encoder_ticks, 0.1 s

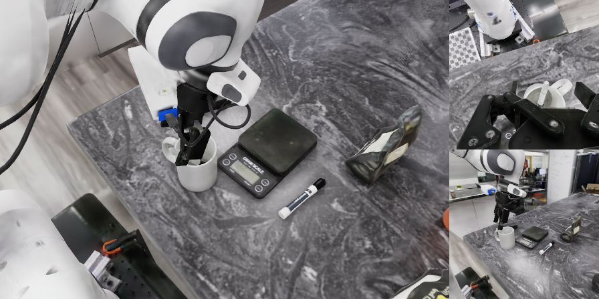R joints -4 -29 5 -142 10 93 19, 293 46 135, -36 13 -93, 38 92 -2, 87. Camera 45 -351 779, 39 42 -82, 72 -69 0
2005,1720,2101,432,2160,3102,2269,87

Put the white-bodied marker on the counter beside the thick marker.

2003,1721,2100,431,2172,3110,2279,87
